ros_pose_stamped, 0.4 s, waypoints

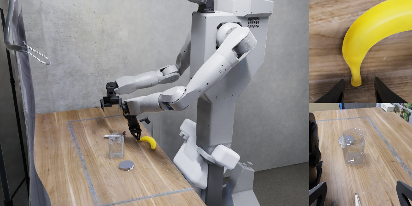R 575 -269 197, 23 91 -35, 97 -24 0, 88. L 442 -167 30, -24 4 -97, 14 99 1, 37. Camera 1013 1698 968, -32 -88 -34, -94 34 0
right_pose: {position: {x: 0.5754, y: -0.2693, z: 0.1970}, orientation: {x: -0.647, y: -0.505, z: -0.451, w: 0.352}}
right_gripper: {position: 0.0884}
left_pose: {position: {x: 0.4418, y: -0.1668, z: 0.0305}, orientation: {x: -0.070, y: -0.990, z: -0.013, w: 0.123}}
left_gripper: {position: 0.0374}

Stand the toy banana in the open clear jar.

right_pose: {position: {x: 0.5757, y: -0.2693, z: 0.1968}, orientation: {x: -0.647, y: -0.504, z: -0.451, w: 0.351}}
right_gripper: {position: 0.0900}
left_pose: {position: {x: 0.4359, y: -0.1686, z: 0.0189}, orientation: {x: -0.069, y: -0.990, z: -0.011, w: 0.126}}
left_gripper: {position: 0.0373}
